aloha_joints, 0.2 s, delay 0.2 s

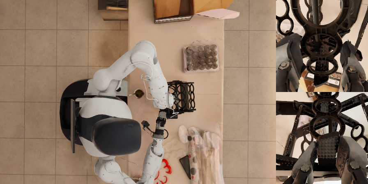R joints -22 -47 -22 -96 -108 28 -19, 324 48 211, 14 99 -6, 26 2 97, 30. L joints 127 62 -131 -122 -2 -3 -48, 375 146 306, 29 3 -96, -96 -7 -29, 53. Camera 199 180 2010, -2 0 -100, 100 1 -2
[2.216, 1.087, -2.280, -2.132, -0.031, -0.061, -0.837, 0.44, -0.379, -0.816, -0.390, -1.678, -1.886, 0.481, -0.337, 0.25]

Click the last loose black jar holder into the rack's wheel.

[2.220, 1.087, -2.278, -2.128, -0.040, -0.061, -0.838, 0.56, -0.379, -0.816, -0.392, -1.678, -1.886, 0.482, -0.338, 0.16]
